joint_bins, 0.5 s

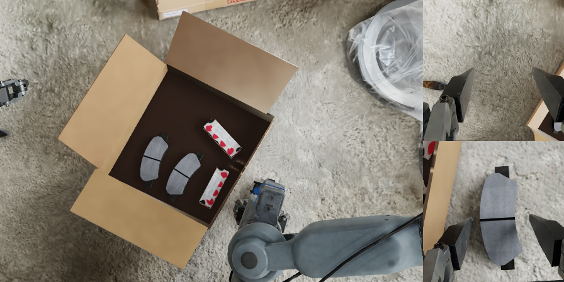R joints -41 63 -63 95 98 26 75, 232 -81 42, 30 -15 -94, -43 -90 1, 61. L joints 32 -23 25 -91 -95 38 -15, 503 347 223, 42 -20 -88, -6 -98 20, 60. Camera 136 38 1331, 19 -3 -98, -15 -99 0

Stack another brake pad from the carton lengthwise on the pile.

142 105 157 160 188 88 129 159 128 128 128 128 128 128 128 151
